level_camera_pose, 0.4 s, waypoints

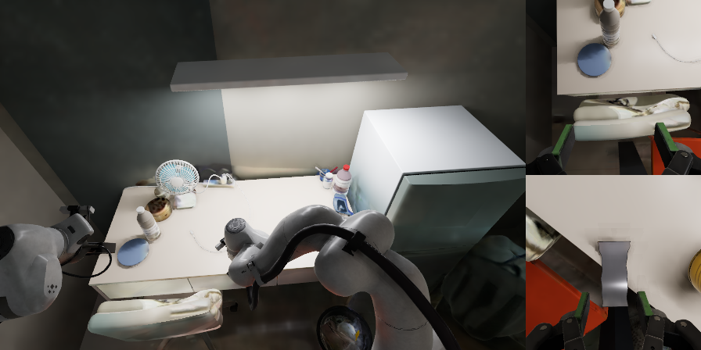R -98 1096 515, 1 100 -2, 68 1 73, 58. L -510 742 427, -3 88 47, 100 1 5, 91. Camera 1866, -1 71 71, 100 2 0
R476774379501600498568501573058 L372686357497588547600501505091

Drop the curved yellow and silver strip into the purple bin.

R475776380500600500569500573054 L372685357
